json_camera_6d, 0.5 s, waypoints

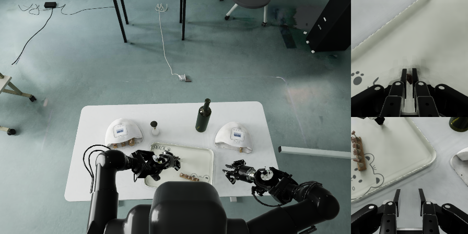R 270 275 1147, -52 2 85, 59 -71 38, 29. L 11 241 1243, 44 7 89, 63 68 -37, 10. Camera 1235, 0 -47 -88
{"right": {"position": [0.270, 0.275, 1.147], "rotation": [-0.618, -0.700, -0.359, 0.590, -0.714, 0.377], "gripper": 0.029}, "left": {"position": [0.011, 0.241, 1.243], "rotation": [0.638, -0.727, -0.254, 0.631, 0.683, -0.368], "gripper": 0.010}}

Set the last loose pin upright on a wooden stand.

{"right": {"position": [0.270, 0.275, 1.147], "rotation": [-0.618, -0.700, -0.358, 0.590, -0.714, 0.377], "gripper": 0.030}, "left": {"position": [0.004, 0.227, 1.219], "rotation": [0.639, -0.728, -0.247, 0.633, 0.681, -0.368], "gripper": 0.004}}
